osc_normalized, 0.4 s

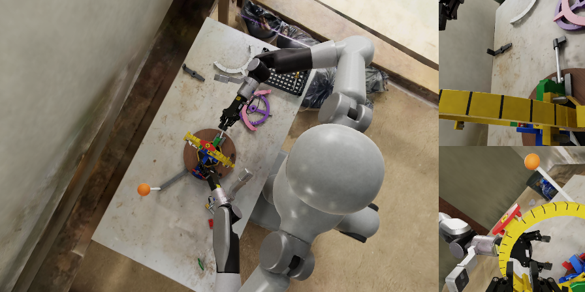R 339 -86 302, 15 98 -10, 65 -17 -74, 19. L 340 73 178, 63 -57 -52, -65 -2 -76, 68. Camera 256 127 1434, 6 -12 -99, -91 -42 0

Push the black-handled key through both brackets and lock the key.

[-0.003, -0.287, -0.376, -0.499, -0.402, 0.290, 0.44, 0.000, 0.000, 0.000, 0.000, 0.000, 0.000, -1.00]
